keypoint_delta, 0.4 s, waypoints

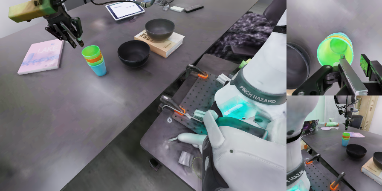R -291 291 451, 16 99 0, -99 16 2, 32. Camera 472, -4 84 54, 100 5 0

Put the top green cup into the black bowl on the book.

R499542506498500500507500499
